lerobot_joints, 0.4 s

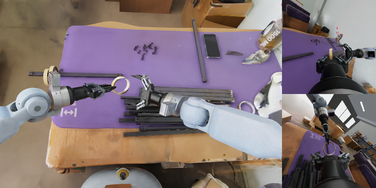R joints -99 -39 53 123 57 10 5, 483 -34 182, 52 74 -43, 76 -16 64, 102. L joints -32 -21 67 -116 -119 24 3, 486 32 181, 39 -82 -41, -61 -57 55, 17. Camera 161 -16 863, 39 -9 -91, -3 -100 9
{"right_j1.pos": -98.8, "right_j2.pos": -38.8, "right_j3.pos": 53.1, "right_j4.pos": 123.3, "right_j5.pos": 56.7, "right_j6.pos": 9.5, "right_j7.pos": 4.6, "right_grip.pos": 99, "left_j1.pos": -31.5, "left_j2.pos": -21.4, "left_j3.pos": 66.9, "left_j4.pos": -115.8, "left_j5.pos": -119.3, "left_j6.pos": 23.9, "left_j7.pos": 3.2, "left_grip.pos": 17}

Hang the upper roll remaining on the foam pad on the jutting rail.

{"right_j1.pos": -86.7, "right_j2.pos": -29.1, "right_j3.pos": 43.7, "right_j4.pos": 124.2, "right_j5.pos": 56.5, "right_j6.pos": 5.9, "right_j7.pos": -7.3, "right_grip.pos": 100, "left_j1.pos": -33.4, "left_j2.pos": -13.4, "left_j3.pos": 66.7, "left_j4.pos": -116.8, "left_j5.pos": -116.9, "left_j6.pos": 28.4, "left_j7.pos": 4.5, "left_grip.pos": 13}
